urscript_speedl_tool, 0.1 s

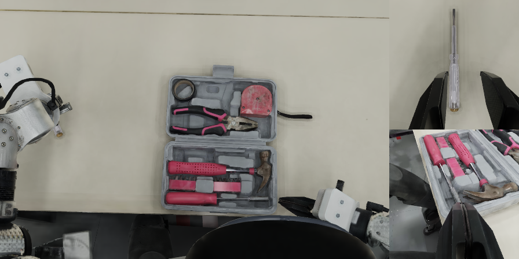R 149 676 68, -83 45 33, 37 1 93, 0. L -256 676 240, -22 87 44, 88 -2 47, 30. Camera 728, 0 96 27, 100 0 0

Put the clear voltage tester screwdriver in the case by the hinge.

speedl(in_tool([0.000, 0.000, 0.000, 0.00, 0.00, 0.00]), a=5) # right
rq_move(255) # right
speedl(in_tool([0.003, -0.001, -0.007, 0.02, 0.03, 0.00]), a=5) # left
rq_move(160) # left
